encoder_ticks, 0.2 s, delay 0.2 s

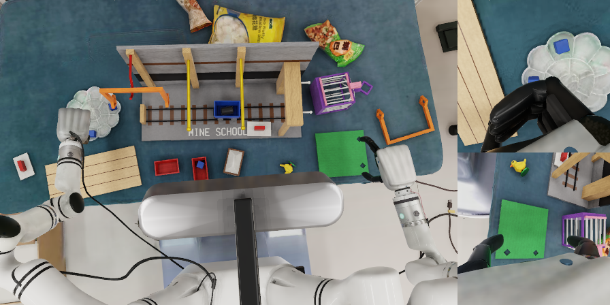R joints 0 -63 2 -96 -95 83 -10, 292 -375 149, 34 39 -86, 91 8 40, 89, tips -2 79 137, -11 158 146, -18 70 92, -34 75 80, -51 77 69. L joints -45 -73 0 -82 36 48 41, 461 400 65, 1 0 -100, 100 -9 1, 26, tips -2 98 118, 17 123 146, 20 69 88, 37 74 78, 53 78 69. Camera 193 3 1127, 15 -1 -99, -10 -100 0
2050,1329,2065,960,964,2990,1932,89,-2,79,137,-11,158,146,-18,70,92,-34,75,80,-51,77,69,1532,1219,2052,1117,2454,2600,2517,26,-2,98,118,17,123,146,20,69,88,37,74,78,53,78,69

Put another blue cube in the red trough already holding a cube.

2050,1329,2065,960,964,2990,1932,94,-2,80,137,-11,157,146,-18,70,92,-34,75,80,-51,77,69,1536,1203,2052,1146,2459,2583,2504,33,-2,98,117,17,122,145,20,69,88,37,74,78,53,78,69
